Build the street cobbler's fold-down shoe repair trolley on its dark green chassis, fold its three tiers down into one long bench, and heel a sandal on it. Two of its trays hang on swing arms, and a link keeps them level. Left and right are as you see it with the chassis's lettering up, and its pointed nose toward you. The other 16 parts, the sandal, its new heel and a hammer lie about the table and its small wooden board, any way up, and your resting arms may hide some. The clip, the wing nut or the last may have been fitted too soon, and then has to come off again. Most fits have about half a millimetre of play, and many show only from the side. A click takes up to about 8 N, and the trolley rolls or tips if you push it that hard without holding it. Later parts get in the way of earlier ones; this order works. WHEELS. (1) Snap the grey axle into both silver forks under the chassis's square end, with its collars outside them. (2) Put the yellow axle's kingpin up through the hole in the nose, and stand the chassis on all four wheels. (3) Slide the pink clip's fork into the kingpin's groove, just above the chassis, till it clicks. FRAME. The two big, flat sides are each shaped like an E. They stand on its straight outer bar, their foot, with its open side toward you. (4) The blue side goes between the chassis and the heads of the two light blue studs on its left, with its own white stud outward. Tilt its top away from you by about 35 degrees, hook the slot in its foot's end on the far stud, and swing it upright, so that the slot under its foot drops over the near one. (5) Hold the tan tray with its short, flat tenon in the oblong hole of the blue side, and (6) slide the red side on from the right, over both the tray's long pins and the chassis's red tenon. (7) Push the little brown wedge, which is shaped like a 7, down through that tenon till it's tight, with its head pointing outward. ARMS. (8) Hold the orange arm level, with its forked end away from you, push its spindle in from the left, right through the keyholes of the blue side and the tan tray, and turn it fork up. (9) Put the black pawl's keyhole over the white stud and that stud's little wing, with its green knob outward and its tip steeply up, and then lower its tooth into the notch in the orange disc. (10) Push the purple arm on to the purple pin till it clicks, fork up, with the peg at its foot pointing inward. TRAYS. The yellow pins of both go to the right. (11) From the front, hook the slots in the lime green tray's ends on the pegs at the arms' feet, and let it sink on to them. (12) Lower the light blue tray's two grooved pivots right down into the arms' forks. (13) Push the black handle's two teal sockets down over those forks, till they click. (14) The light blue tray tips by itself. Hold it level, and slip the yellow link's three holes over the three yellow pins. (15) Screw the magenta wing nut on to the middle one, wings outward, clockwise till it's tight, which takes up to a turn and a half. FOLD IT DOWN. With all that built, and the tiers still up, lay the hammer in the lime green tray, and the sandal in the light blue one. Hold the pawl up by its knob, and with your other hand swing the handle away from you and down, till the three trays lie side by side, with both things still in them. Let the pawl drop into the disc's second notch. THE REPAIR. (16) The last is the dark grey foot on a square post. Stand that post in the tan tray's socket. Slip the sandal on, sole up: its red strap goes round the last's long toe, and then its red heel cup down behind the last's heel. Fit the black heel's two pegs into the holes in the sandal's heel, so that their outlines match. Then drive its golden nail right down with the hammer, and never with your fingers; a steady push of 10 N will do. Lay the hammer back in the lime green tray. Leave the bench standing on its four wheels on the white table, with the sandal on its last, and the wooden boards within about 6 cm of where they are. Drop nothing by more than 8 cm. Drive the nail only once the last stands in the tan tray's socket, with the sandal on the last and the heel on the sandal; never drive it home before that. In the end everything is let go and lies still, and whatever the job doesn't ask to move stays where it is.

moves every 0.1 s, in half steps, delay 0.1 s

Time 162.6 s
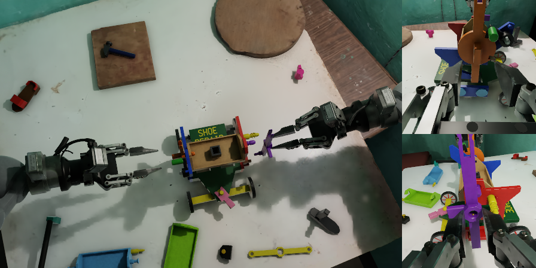C571 R535695310407531480479498598022e644651246 L475692300594525522522500403039e390621211

R489502507494504504490
R488502505494502506490
R488502505492502505490
R492502503494502504490
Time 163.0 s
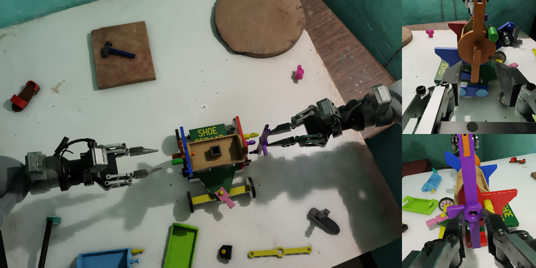C571 R532694311406527481480502598022e643652248 L475692300594525522522500403039e390621211

R498502502
Re502492504
Re502492504
R504506500
